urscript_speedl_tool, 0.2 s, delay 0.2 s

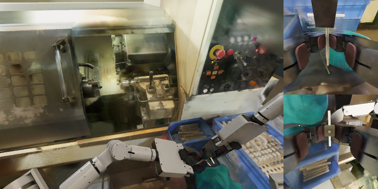R 322 647 348, -44 90 -2, -89 -44 -14, 26. L 317 684 342, 90 42 13, 13 3 -99, 18. Base. Camera 797, 0 60 80, 100 0 0

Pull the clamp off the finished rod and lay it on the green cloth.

speedl(in_tool([0.000, 0.000, 0.000, 0.00, 0.00, 0.00]), a=5) # right
rq_move(183) # right
speedl(in_tool([0.001, 0.008, 0.007, -0.01, 0.01, -0.02]), a=5) # left
rq_move(210) # left
set_base([0.000, 0.000, 0.00])
